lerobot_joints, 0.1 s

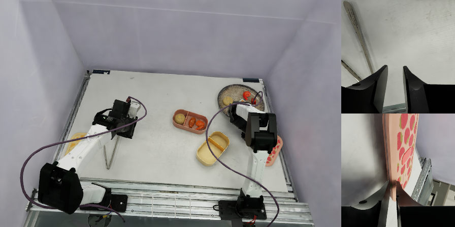R joints 0 134 91 -76 54 45, 311 -424 30, -27 -82 -51, -36 -41 84, 9. L joints -16 76 58 -42 0 0, 291 224 121, 48 -13 -87, -26 -96 0, 25. Camera -123 32 950, 54 0 -84, 5 -100 3
{"right_j1.pos": 0.1, "right_j2.pos": 133.6, "right_j3.pos": 91.4, "right_j4.pos": -75.9, "right_j5.pos": 54.1, "right_j6.pos": 45.4, "right_grip.pos": 11, "left_j1.pos": -16.0, "left_j2.pos": 76.5, "left_j3.pos": 58.4, "left_j4.pos": -41.8, "left_j5.pos": -0.5, "left_j6.pos": -0.2, "left_grip.pos": 30}

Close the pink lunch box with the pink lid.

{"right_j1.pos": 1.5, "right_j2.pos": 131.8, "right_j3.pos": 95.2, "right_j4.pos": -90.2, "right_j5.pos": 56.5, "right_j6.pos": 47.5, "right_grip.pos": 0, "left_j1.pos": -16.0, "left_j2.pos": 76.5, "left_j3.pos": 58.4, "left_j4.pos": -41.8, "left_j5.pos": -0.5, "left_j6.pos": -0.2, "left_grip.pos": 31}
